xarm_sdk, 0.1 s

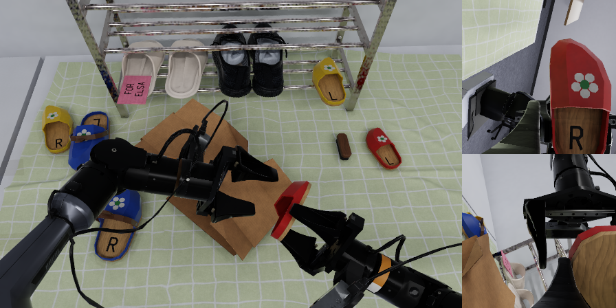R 201 -43 276, 51 85 17, 19 -30 94, 54. L 253 1 282, -6 -95 -32, 19 -32 93, 83. Camera 6 50 777, 54 -2 -84, -3 -100 0
right.set_servo_cartesian([200.9, -43.5, 276.2, 79.7, -17.9, 152.3])
right.set_gripper_position(458)
left.set_servo_cartesian([253.3, 1.4, 282.0, 109.0, 11.4, 0.3])
left.set_gripper_position(711)

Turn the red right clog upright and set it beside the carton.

right.set_servo_cartesian([201.1, -43.6, 276.2, 79.7, -17.9, 152.3])
right.set_gripper_position(107)
left.set_servo_cartesian([253.2, -0.9, 281.8, 108.9, 11.3, 0.1])
left.set_gripper_position(708)
